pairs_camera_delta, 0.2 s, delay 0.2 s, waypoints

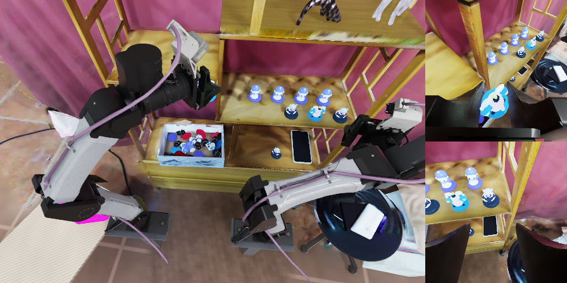R 410 -34 641, 19 -69 70, 98 19 -9, 71. L -1 -140 564, 76 -45 47, 64 65 -41, 37. Camera 900, 1 -54 -84

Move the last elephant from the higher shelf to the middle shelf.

R: position x=+0 y=+0 z=+0 rotation rx=+0.0 ry=-0.2 rz=+0.0 grip=+1 | L: position x=+30 y=+25 z=+16 rotation rx=-0.2 ry=+1.9 rz=+2.9 grip=-23
